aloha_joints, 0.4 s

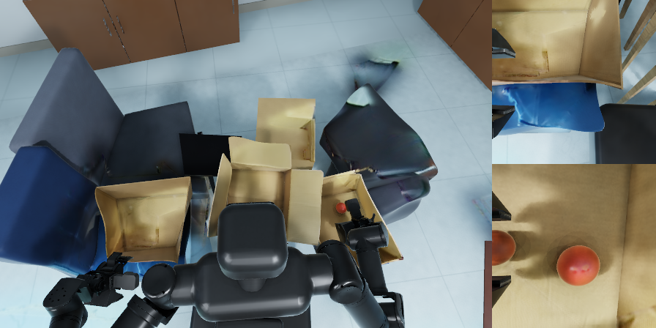R joints 32 -28 -19 -116 -1 63 34, 278 -455 73, 39 4 -92, 19 -98 4, 55. L joints 98 36 62 -125 -21 -27 -34, 135 464 234, 43 -22 -88, -89 9 -45, 51. Camera -115 10 1401, 49 -2 -87, -7 -100 -2
[1.713, 0.630, 1.075, -2.175, -0.367, -0.477, -0.590, 0.48, 0.556, -0.492, -0.332, -2.016, -0.024, 1.097, 0.586, 0.52]

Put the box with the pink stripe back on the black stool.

[1.625, 0.755, 0.926, -2.107, -0.432, -0.378, -0.536, 0.27, 0.581, -0.530, -0.393, -2.179, -0.043, 1.233, 0.634, 0.54]
